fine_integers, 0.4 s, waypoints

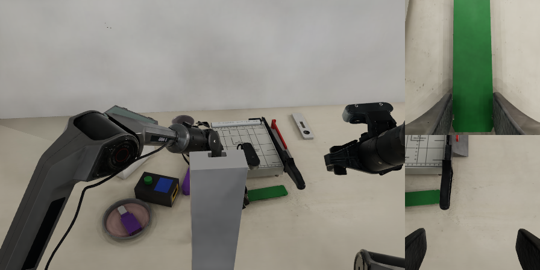R 214 -323 160, 59 0 -81, 1 -100 0, 80. L 301 -128 -22, 5 -47 -88, -99 -12 1, 33. Camera -227 20 603, 78 -7 -62, -9 -100 0
21380,-32294,16025,-29867,-105,-9665,7968,30141,-12822,-2217,20702,-18367,5107,3340

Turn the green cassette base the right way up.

21368,-32207,16000,-29860,-108,-9639,7832,30064,-6894,5046,23047,-12591,4222,0
